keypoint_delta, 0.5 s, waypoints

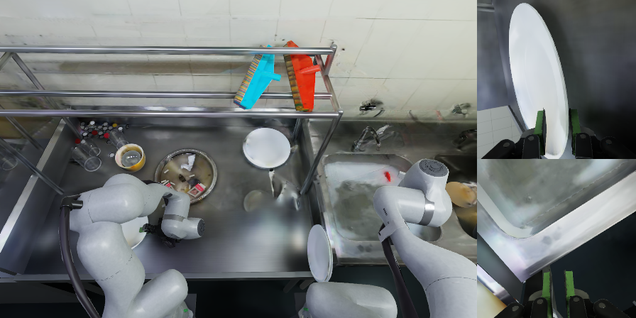R 581 942 394, 15 99 0, 87 -13 -48, 15. L -445 1244 448, -86 48 15, 50 87 5, 28. Camera 1250, 0 82 57, 100 0 0

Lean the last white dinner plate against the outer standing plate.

R500500500504499497496500501 L490502506502502497504511498
